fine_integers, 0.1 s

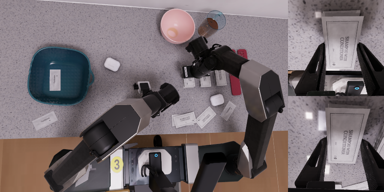R 355 -155 27, 0 0 -100, 10 -99 0, 46. L 205 54 31, -1 -1 -100, 5 -100 1, 46. Camera 152 197 857, 14 -18 -97, -2 -98 18
35509,-15457,2732,31331,1587,30,4580,20467,5436,3109,31323,855,-136,4573

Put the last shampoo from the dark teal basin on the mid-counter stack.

35396,-15559,2152,31362,1451,-79,3530,20552,5359,2626,31326,875,-93,2028
